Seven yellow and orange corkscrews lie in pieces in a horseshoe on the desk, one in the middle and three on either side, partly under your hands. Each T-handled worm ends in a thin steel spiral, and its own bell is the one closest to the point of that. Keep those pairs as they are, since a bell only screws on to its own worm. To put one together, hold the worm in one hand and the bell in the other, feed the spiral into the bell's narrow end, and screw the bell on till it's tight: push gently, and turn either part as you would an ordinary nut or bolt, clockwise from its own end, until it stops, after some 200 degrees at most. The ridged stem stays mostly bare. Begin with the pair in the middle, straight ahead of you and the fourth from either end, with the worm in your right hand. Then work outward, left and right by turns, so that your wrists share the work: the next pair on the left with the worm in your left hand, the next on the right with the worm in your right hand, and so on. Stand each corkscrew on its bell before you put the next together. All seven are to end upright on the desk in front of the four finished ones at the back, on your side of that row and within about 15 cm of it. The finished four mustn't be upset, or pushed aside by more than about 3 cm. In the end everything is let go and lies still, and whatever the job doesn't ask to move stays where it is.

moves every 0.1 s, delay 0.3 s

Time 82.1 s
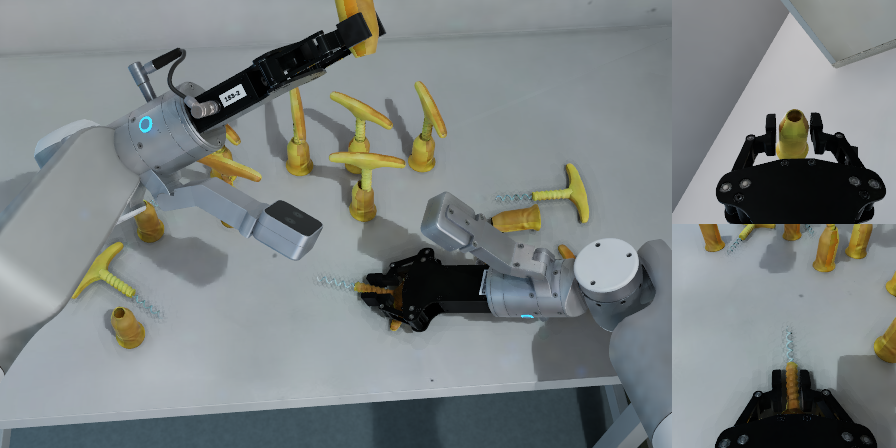C559 R508716360414546523525500597013e574656271 L503612358583446512532565569029e417643276

R500501500500501500490
hold
hold
hold
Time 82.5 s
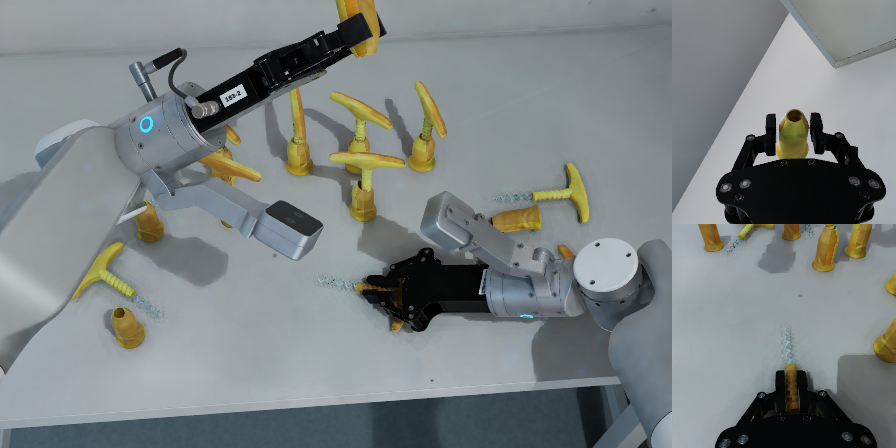C559 R508716360414546523526500597010e574656271 L503612358584446512532565569029e417643276

hold
R501494500
R501486500
R500470500502501500490
R498458499505503500490
R498454494511509500490
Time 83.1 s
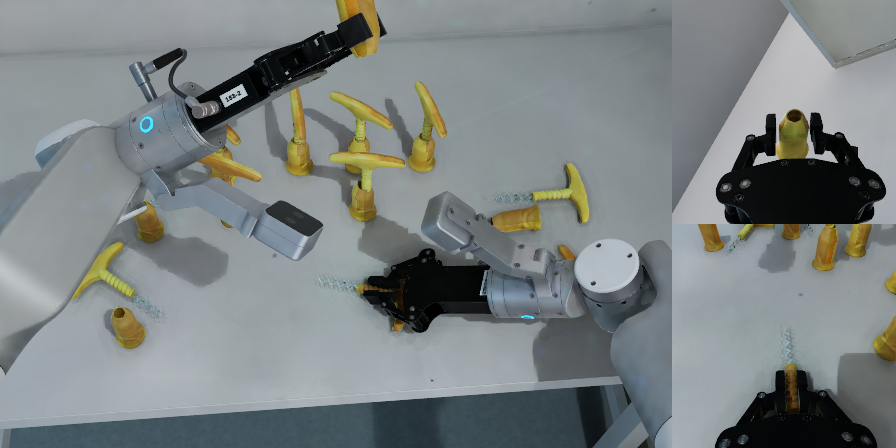C559 R509715359415547523526501596010e576656269 L503612358584446512532565569029e417643276

R497470492510508500490
R496469485512509500490
R497457487517516499490
R497450481520518499490 Le500505498
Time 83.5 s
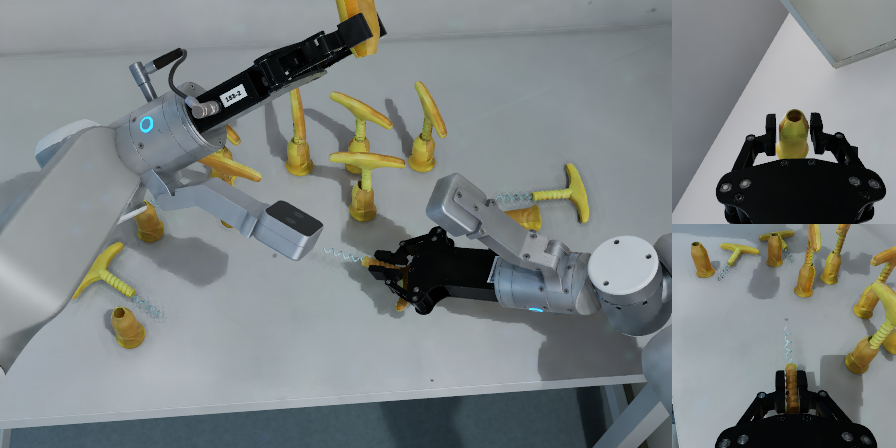C559 R510701359418545535535492593010e590656262 L503612358584446512532565569029e417643276

R495450479520518499490 Le500505498
R495451479520518499490
R495450480520518499490
R496451480520518499490
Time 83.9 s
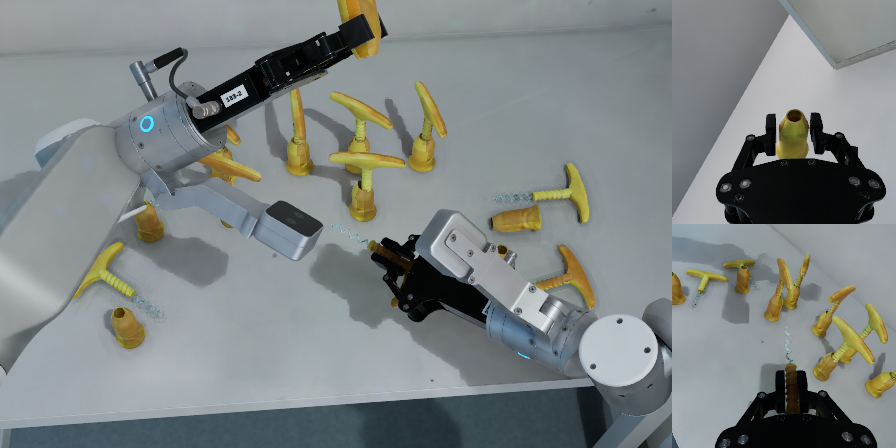C559 R510685355432535565557469576010e602659249 L504612357584446511532565569029e418644276

R495450481520518499490
R494452480520518499490
R494453480520518500490e470527501
R494454481519518500490e465527504
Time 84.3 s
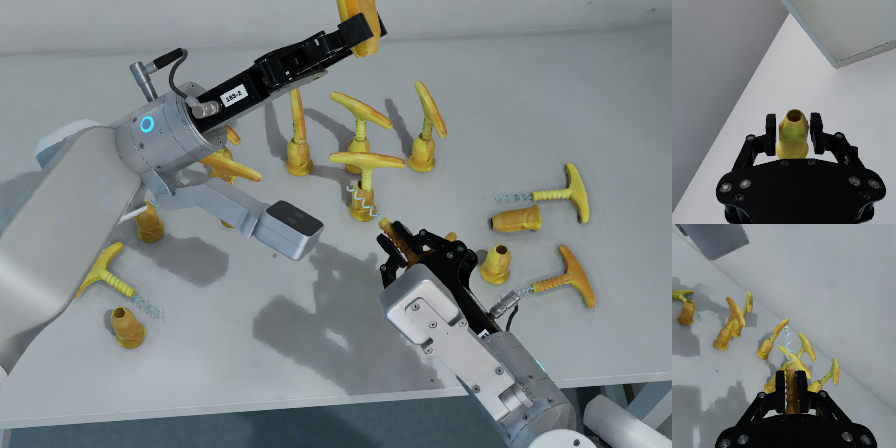C559 R511666349457513589574448544010e602663242 L503612358584446512532565569029e418644276

R495455482518518500490
R495455482518517499490
R495461489515514499490
R495465495512511500490
